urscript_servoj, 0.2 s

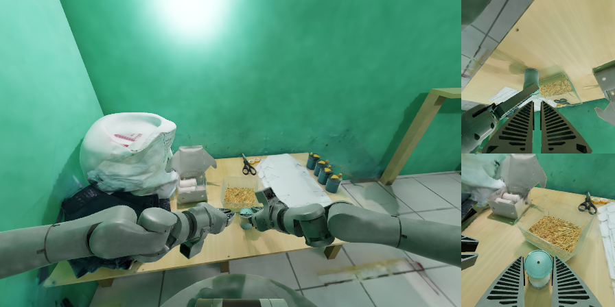R joints -10 -60 -74 -123 76 -25 -33, 535 -40 75, 64 40 -66, 53 -85 0, 54. L joints 16 70 68 -140 104 -25 -37, 478 27 140, 65 -46 -60, 58 82 0, 12. Base. Camera 37 27 678, 84 0 -54, 0 -100 0
servoj([-0.1757, -1.0479, -1.2877, -2.1381, 1.3322, -0.4401, -0.5808]) # right
rq_move(141) # right
servoj([0.2743, 1.2245, 1.1816, -2.4481, 1.8137, -0.4303, -0.6407]) # left
rq_move(229) # left
set_base([0.000, 0.000, 0.0000])

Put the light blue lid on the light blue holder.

servoj([-0.1680, -1.0421, -1.2864, -2.1312, 1.3378, -0.4497, -0.5803]) # right
rq_move(151) # right
rq_move(228) # left
set_base([0.000, 0.000, 0.0003])
